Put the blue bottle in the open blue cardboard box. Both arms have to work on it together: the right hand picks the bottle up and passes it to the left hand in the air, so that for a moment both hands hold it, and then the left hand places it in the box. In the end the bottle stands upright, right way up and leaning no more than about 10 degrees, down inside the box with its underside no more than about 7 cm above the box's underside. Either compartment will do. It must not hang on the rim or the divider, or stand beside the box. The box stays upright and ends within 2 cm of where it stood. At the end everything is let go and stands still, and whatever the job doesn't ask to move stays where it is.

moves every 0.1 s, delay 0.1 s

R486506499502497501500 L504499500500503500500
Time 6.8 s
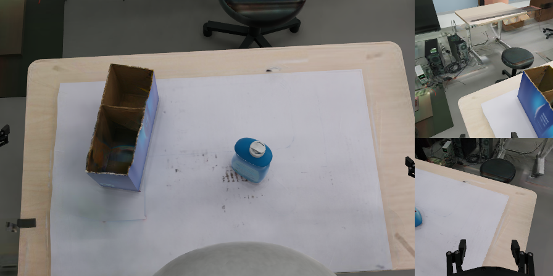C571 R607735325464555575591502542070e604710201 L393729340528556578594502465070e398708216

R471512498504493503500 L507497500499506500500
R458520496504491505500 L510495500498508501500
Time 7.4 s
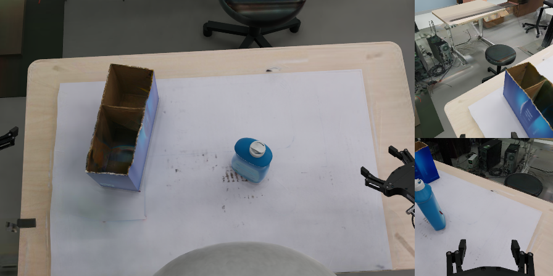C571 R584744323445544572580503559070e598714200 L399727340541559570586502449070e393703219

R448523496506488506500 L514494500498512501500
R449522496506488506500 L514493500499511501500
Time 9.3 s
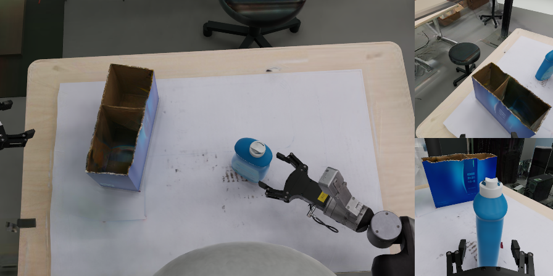C571 R533765325419521554555500583070e584726214 L411722339559563550564500423070e383687229

R475505516
R485502510500500500460
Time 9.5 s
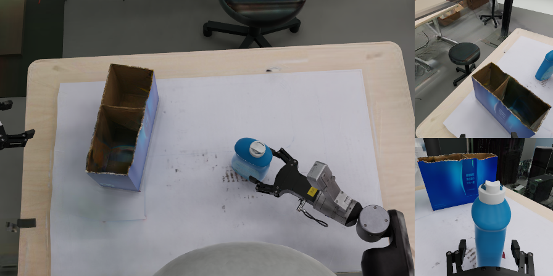C571 R528767328419521554555500583070e581727217 L411722339559563550564500423070e383687229

R494499504500500500460
R499500501500501500460
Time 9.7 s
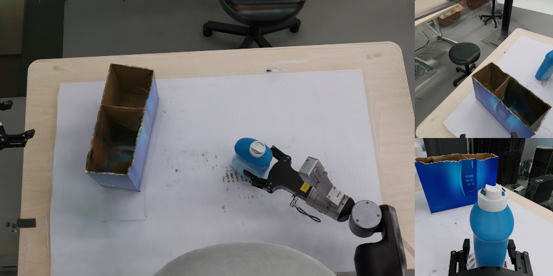C571 R526767330419521554555500583052e580728219 L411722339559563550564500423070e383687229

R499500500500500500460
R499500500500500500460
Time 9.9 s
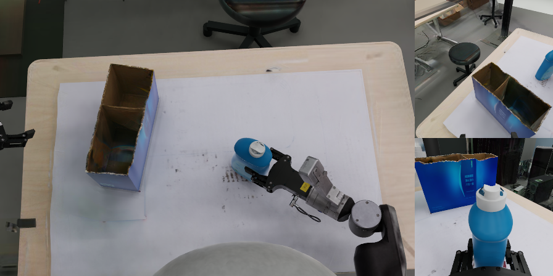C571 R526767330419521554556499583045e580728219 L411722339559563550564500423070e383687229

R499500499500500500460
hold
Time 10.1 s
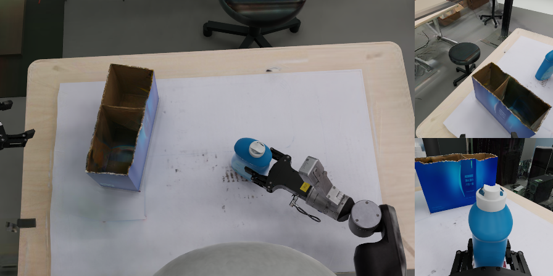C571 R526767330419521554556499583045e580728219 L411722339559563550564500423070e383687228

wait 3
R500497501500502501490 L517500500501499499500
R500494502500503500490 L533501500502498498500
R499490503500505500490 L551501497502499497500
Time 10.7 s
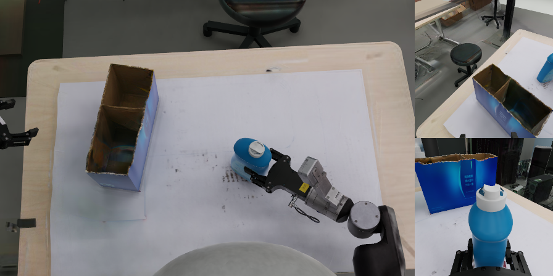C571 R525766330419521555557500582045e579728218 L415722339558563552566501425070e384688228

R500488504501506500490 L558501496502499497500e509516493
R499488505501507501490 L562500496502499497500e511519496
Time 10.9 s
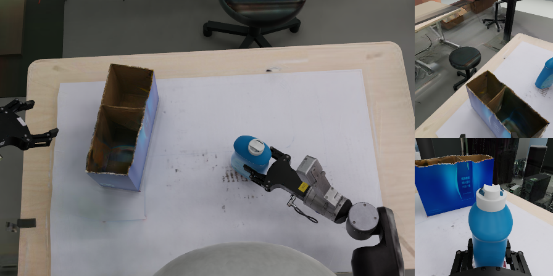C571 R525765331422521558560500580045e578728216 L425722339559561554567501426070e385692226

R499488507500507501490 L561502495502499498500
R497487508500507500490 L563501496502500497500
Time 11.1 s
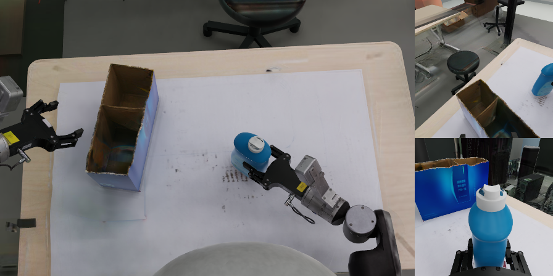C571 R525763332425521562564500577045e577728214 L436722339558559556568501427070e388695225

R498486509501508500490 L563500496502499497500
R496486510501508501490 L562498497503499497500
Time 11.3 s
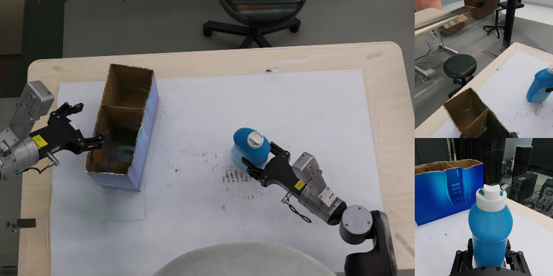C571 R525760334428522566568500573045e575728213 L448723338558558557569501428070e391701226

R495488511500508501490e499500497 L563497497503500496500
R494488513501508501490e501500500 L563498497502499496500
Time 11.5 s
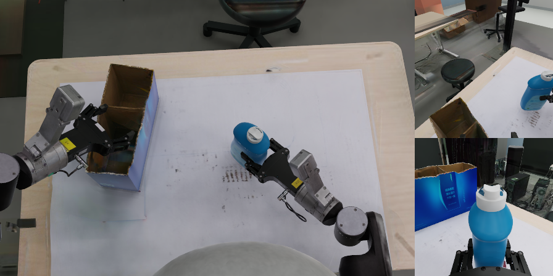C571 R524758336433521571573500569045e573728211 L460723337558556559570501429070e397707227

R494489512501506500490 L563497497502499497500
R494490514500506500490 L564497497503499497500
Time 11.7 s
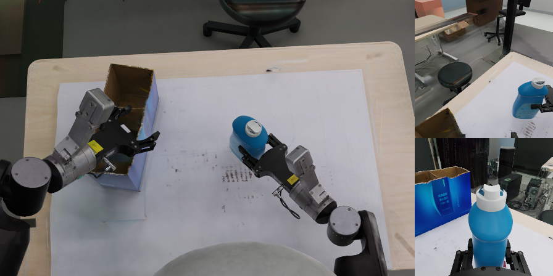C571 R523757339437521574576500565045e573728211 L472723337558554561572501430070e403713230

R493488516501507500490 L563496497503499496500
R493489516502506500490e500502507 L564497496502500496500
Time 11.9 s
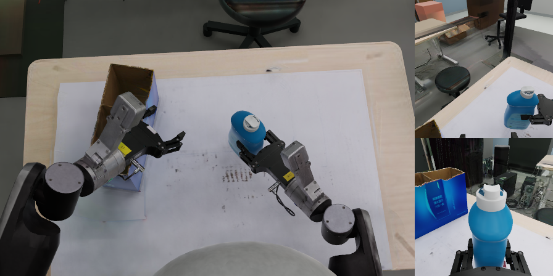C571 R522756341441522577579500561045e571728212 L484723337558552563573502432070e411718232

R493490514501505501490e506501509 L563497496502499496500
R496493511501504500490 L553497496502499497500
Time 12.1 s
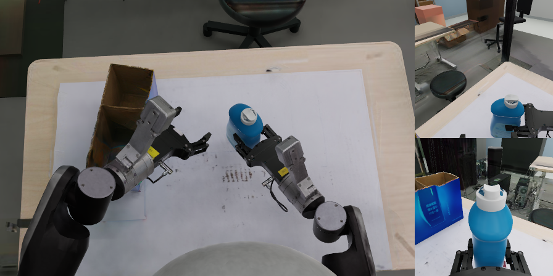C571 R521754344444522580582500557045e570729213 L496723336558550565574501433070e419722234

R497494509501503500490 L543498496501500497500e527508507
R498495506 L523499499e512503505
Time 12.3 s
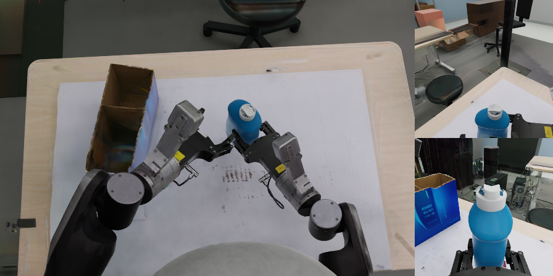C571 R520753346446522582584500555045e571729214 L506722335558548566575501433070e426725235

R499495504e505500504 L509499499
R500497502e506500503
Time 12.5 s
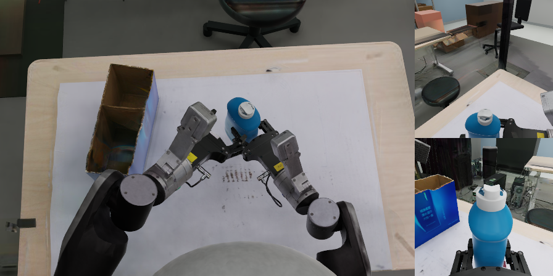C571 R520753347447522582584501554045e570729215 L510722335559547566574500433070e428725236

R500497501
R501497502
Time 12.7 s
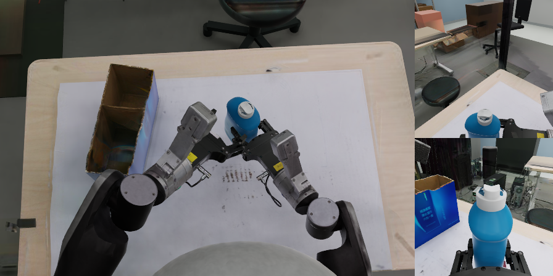C571 R520753347447522582584500554045e571729215 L510722335559547566574500433070e429725236

R501497502
R501497502
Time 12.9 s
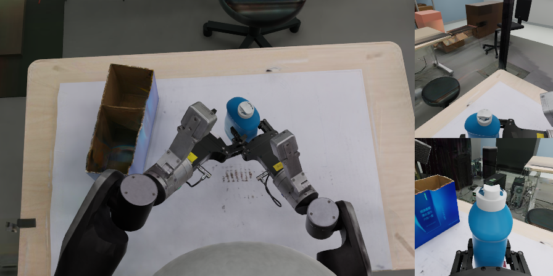C571 R520753347447522582584500554045e571729215 L510722335559547566574500433070e429725236

R501498501
hold
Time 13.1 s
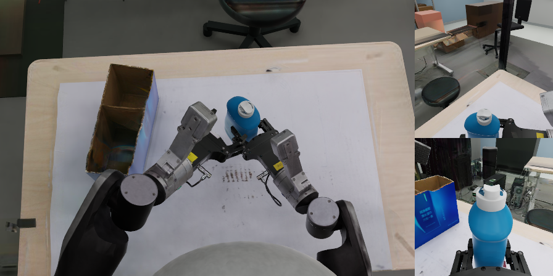C571 R520752347447521582584500554045e571729215 L510722335559547566574500433070e429725236

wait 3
L507507510
L515514521
L517516524
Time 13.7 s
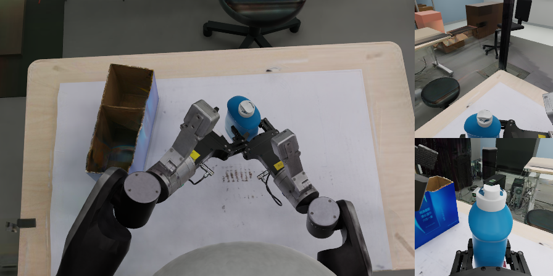C571 R520752347447521582584500554045e572729215 L512724338559547566574500433070e430725237

L517514522
L515512519
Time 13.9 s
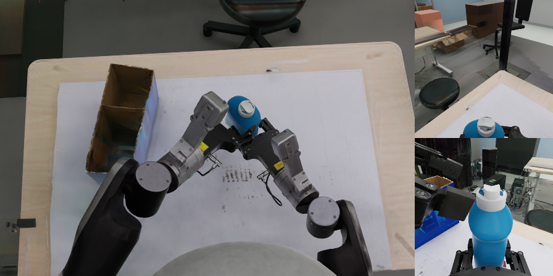C571 R520752347447521582584500554045e572729215 L516727342559547566574500433070e433725241

L514511517
L508506510500500501460
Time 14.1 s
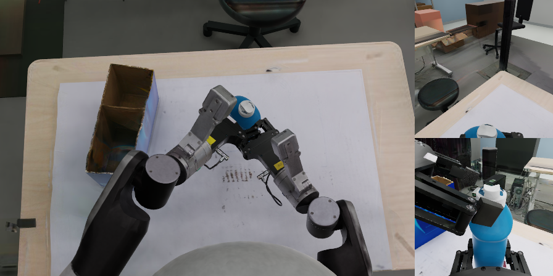C571 R520752347447521582584500554045e572729215 L519730346559547566574500433070e435725244

L503502503500500501460
L500500501500500500460
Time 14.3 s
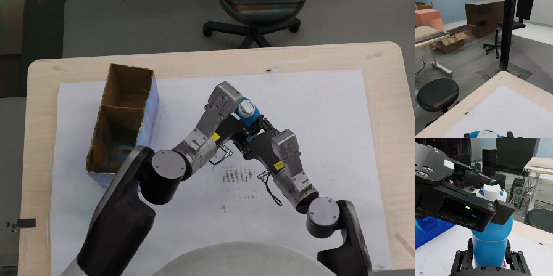C571 R520752347447521582584500554045e572729215 L520731347559547566574500433049e437725245

L499501501500500500462
L500501500500500500469
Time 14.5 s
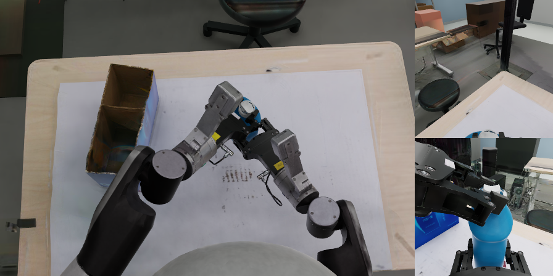C571 R520752347447521582584500554045e572729215 L520731348559547566574501433032e437725245

L500500500500500500469
L500500500500500500469
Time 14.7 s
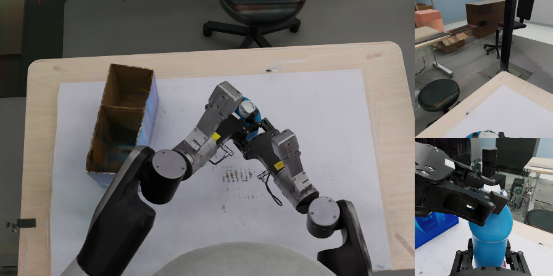C571 R520752347447521582584500554045e572729215 L520731348559547566574501433032e437725245

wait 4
R499500500500500500525
R499500500500500500525
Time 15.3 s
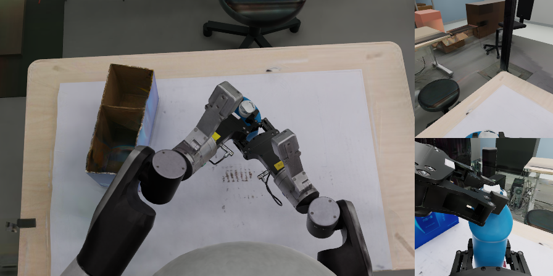C571 R520752347447521582584500554046e572729215 L520731348559547566574501433032e437725245

R500501500500500500522
R500504499499500500506
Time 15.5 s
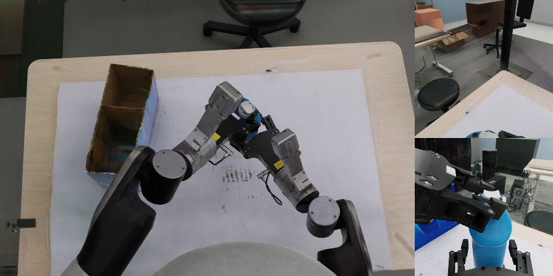C571 R520751347447520582584500554066e572729215 L520731348559547566574501433032e437725245

R500504499
R500503499
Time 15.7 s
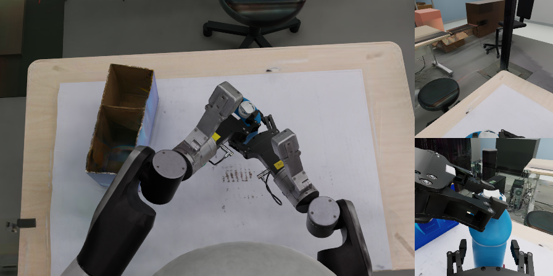C571 R520752347447520582584500554069e572729215 L520731348559547566574501433032e437725245

R500502499
R507501489
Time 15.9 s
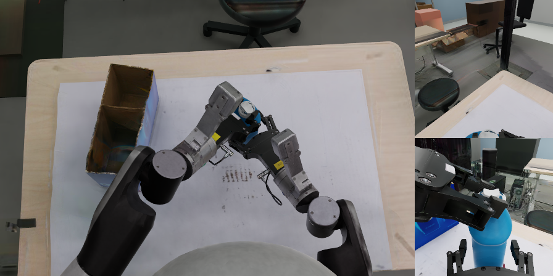C571 R520752347447521582584500554069e572729215 L520731348559547566574501433032e437725245

R514501478
R525502469
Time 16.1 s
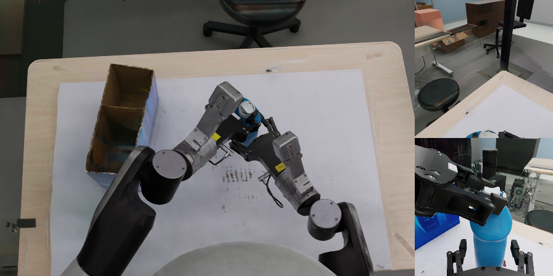C571 R521751345447520582584500554069e572728213 L520731348559547566574501433032e437725245

R530503465
R531503475e522486476 L488486498500504500490
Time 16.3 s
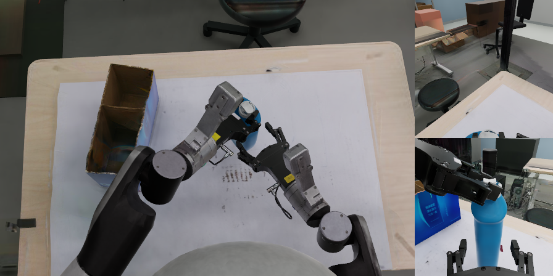C571 R526751339447520582584501554069e575726207 L520731348559547566574501433032e436725245

R529503486e520489487 L476472496500507500490
R517501495 L461458499501507501490
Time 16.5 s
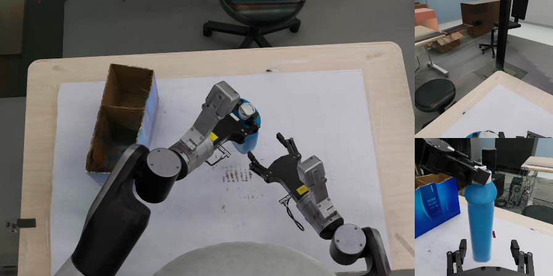C571 R532752334447521582584501554069e579723202 L518728346562547562571499430032e433724246

R506501498 L457454497501509501490
L453452498502510501490e447469516
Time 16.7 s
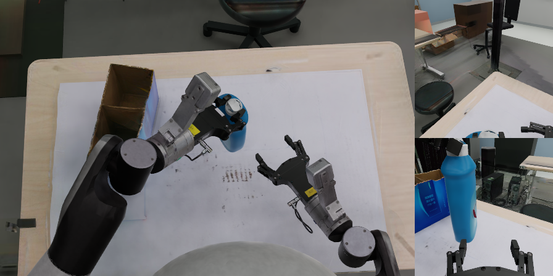C571 R535752333447521582584500554069e581723201 L511719345567547558566499425032e425720249

L450454498501509501490e446463513
L444461498501509502490
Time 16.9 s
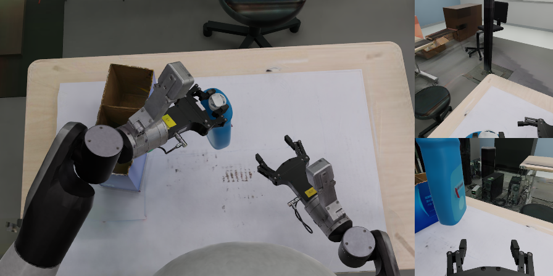C571 R535752333447521582584500554069e581723201 L503710343572547552559499419032e415714252

L441467497502510502490
L435479497501509502490
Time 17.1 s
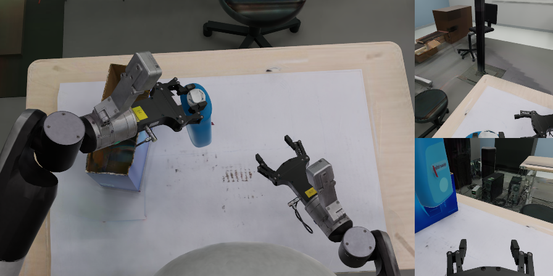C571 R535752333447521582584500554069e581723201 L493702341576546546552499414032e404706253

L432486496500509501490
L431496496500509501490
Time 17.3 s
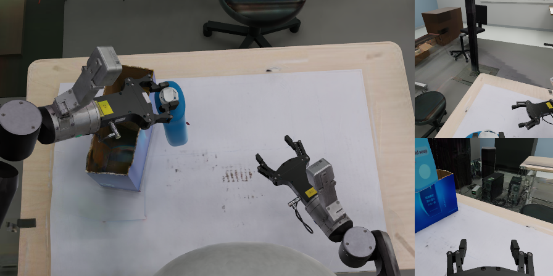C571 R535752333447521582584500554069e581722201 L481697340580546539544500410032e395698250

L431501496500508501490
L441504496499506501490
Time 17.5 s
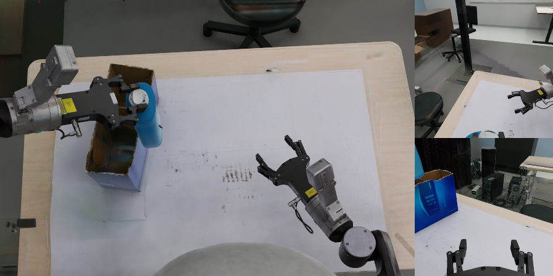C571 R535752333447521582584500554069e581722201 L468697338583546532536501407032e389692247

L450502498499505501490
L472501500e492485496
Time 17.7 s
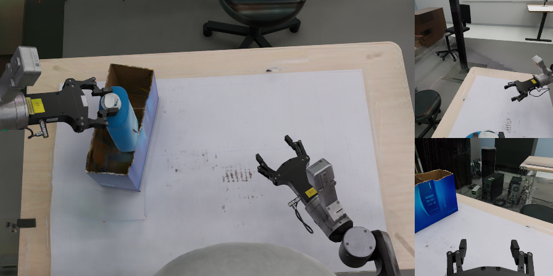C571 R535752333447521582584500554069e581722201 L457697337584547527531501405032e386687245

L489500503e495490497
L497501501
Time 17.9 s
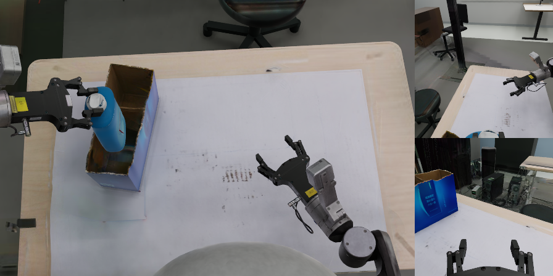C571 R535752333447521582584500554069e581722201 L453697337584547526529501404032e385685244

L498500501
L498500501
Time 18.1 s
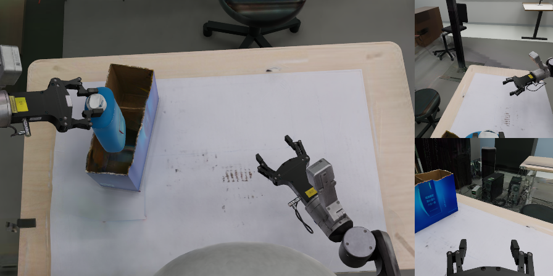C571 R535752333447521582584500554069e581722201 L452697337584547526529501404032e385684244

L498500501
L498501501
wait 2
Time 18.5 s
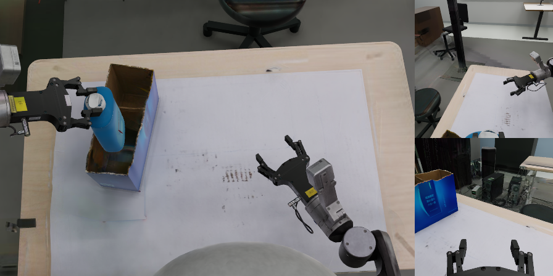C571 R535752333447521582584500554069e581722201 L452697337584547526530501405032e385684244

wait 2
L500515500
L500530500
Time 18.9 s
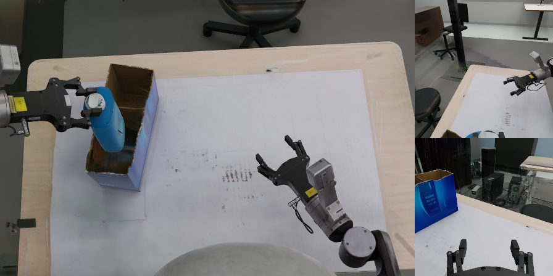C571 R535752333447521582584500554069e581722201 L452698337584547527530501405032e385685244

L501542499
L502546499e501505494
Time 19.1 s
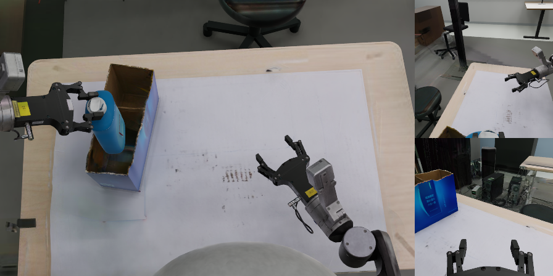C571 R535752333447521582584500554069e581722201 L452705338584547527530501405032e385686243

L502547499e501504496
L500547498499499500490
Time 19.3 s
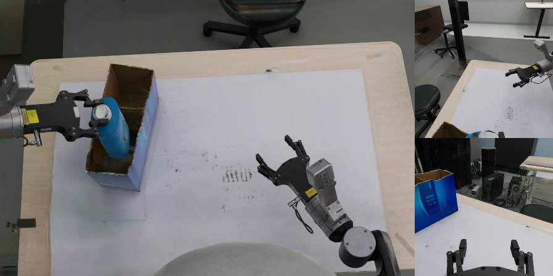C571 R535752333447521582584500554069e581722201 L452714338584547527530501405032e385687242

L501546499
L503547498
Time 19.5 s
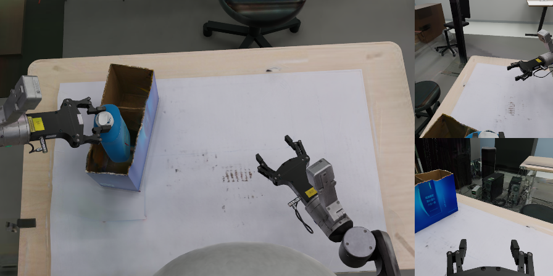C571 R535752333447521582584500554069e581722201 L451723338584547528531501405032e386689241

L503540499
L503535499
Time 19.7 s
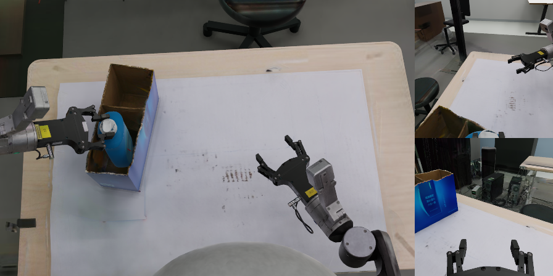C571 R535752333447521582584500554069e581722201 L452732338583547528531501405032e388692241

L502524499
L502516499e501500503
